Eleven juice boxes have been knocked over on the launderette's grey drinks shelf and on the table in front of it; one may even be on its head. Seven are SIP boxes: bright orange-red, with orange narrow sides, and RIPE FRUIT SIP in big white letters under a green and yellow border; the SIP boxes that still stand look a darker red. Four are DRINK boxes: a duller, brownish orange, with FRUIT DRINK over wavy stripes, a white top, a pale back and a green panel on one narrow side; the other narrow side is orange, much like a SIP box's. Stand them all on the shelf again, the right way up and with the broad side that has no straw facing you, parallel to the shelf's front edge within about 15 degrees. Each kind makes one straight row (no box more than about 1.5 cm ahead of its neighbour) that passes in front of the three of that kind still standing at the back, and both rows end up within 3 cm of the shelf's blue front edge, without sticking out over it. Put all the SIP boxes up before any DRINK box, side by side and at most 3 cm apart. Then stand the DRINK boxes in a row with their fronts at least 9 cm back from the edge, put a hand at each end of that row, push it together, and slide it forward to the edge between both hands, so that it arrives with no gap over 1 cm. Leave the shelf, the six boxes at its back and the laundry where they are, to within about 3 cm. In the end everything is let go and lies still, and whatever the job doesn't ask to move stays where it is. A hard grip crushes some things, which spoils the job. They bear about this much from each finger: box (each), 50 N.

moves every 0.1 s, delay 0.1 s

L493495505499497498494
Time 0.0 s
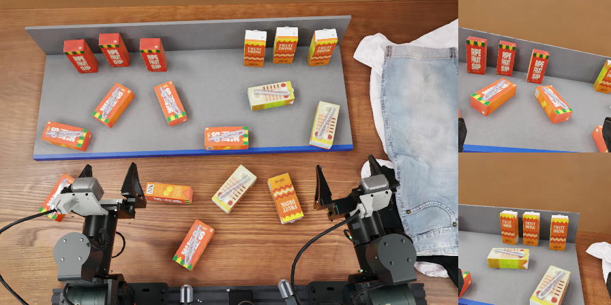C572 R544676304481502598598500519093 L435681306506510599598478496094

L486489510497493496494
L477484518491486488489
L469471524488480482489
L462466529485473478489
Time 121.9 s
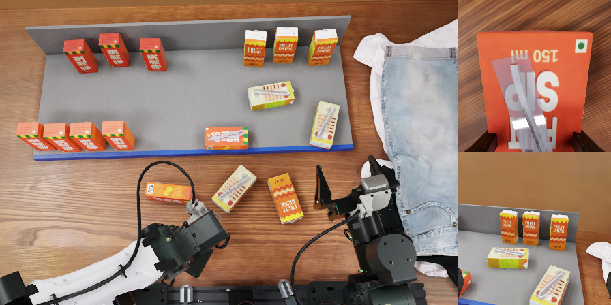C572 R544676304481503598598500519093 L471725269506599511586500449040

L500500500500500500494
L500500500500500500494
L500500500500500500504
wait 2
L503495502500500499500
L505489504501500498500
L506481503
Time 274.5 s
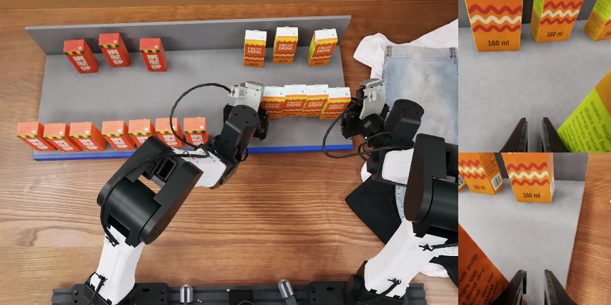C572 R558715352464543583593516532010 L510715354535544582594486467012

R461495455500481508500 L550475447500519489500
R461494455500481508500 L549474448500518488500
R460494456500481508500 L547474449501518488500
R459494457500481508500 L546473451501517488500
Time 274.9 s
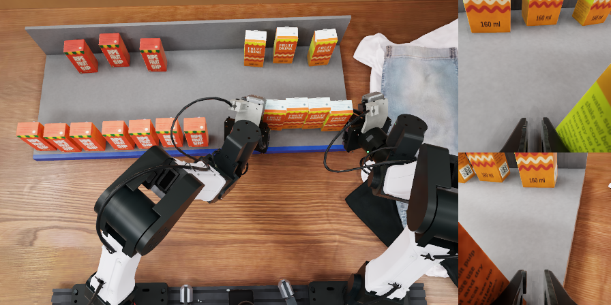C572 R558715344465544583594516531010 L510716346536545582593486467012

R458493460501480509500 L544473454501517488500
R458493461501480509500 L543472457501517488500
R458493465501480509500 L543472461501517488500
R457493467500480509500 L542472464501517488500
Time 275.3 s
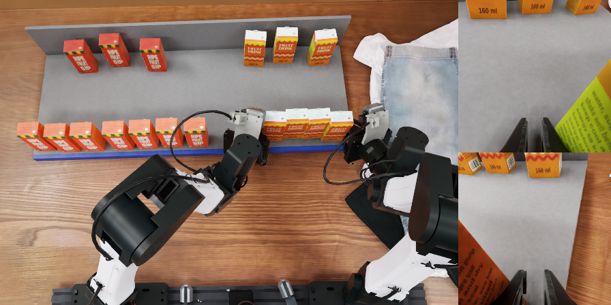C572 R558715339466544583594516531010 L510716340536546582593486467012

R458493471500480509500 L543472468501517488500
R459492474501480509500 L543472471501517488500
R459492476501480509500 L544471474502517487500
R459493476501480509500 L544471474502517488500
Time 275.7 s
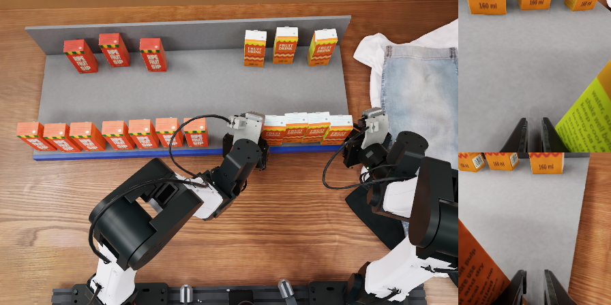C572 R557715338466544583594516531010 L509716339536546581593486467012

R460493477501480509500 L544472474502517488500
R460493477500480509500 L544472475502517488500
R460492477500480509500 L544472475502517488500
R460492477501480509500 L544472475501517488500
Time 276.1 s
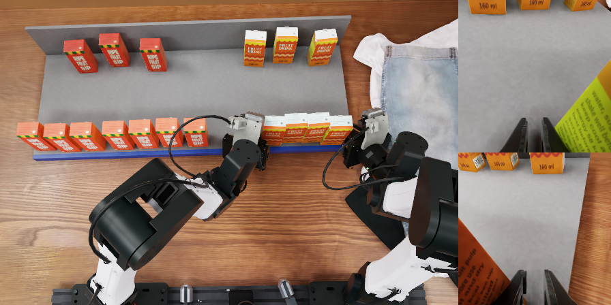C572 R557715338465544583594516531010 L509716339536546581593486467012

R460492478501480509500 L544471475501517488500
R460492478501480509500 L544471475502517488500
R472495486501485507500 L534473480502512489500
R485498494501489505500 L524475484503507491500
R495498497500492503500 L510479490503502493500
R505499499500496501500 L496482496503498495500
